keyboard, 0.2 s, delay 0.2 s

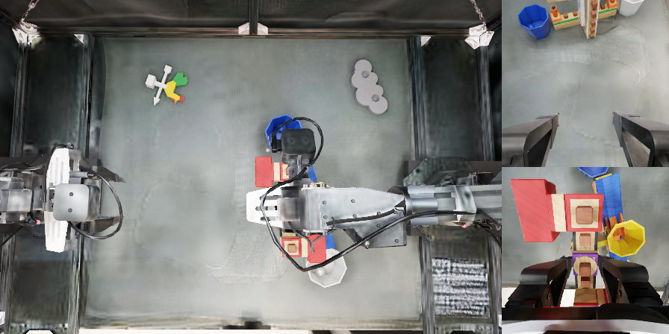R 70 602 -15, -2 100 0, 100 2 1, 31. L -227 593 3, 57 82 0, -1 0 -100, 55. Camera 864, 1 100 10, 100 -1 0

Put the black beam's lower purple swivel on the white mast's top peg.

R> r1 x9
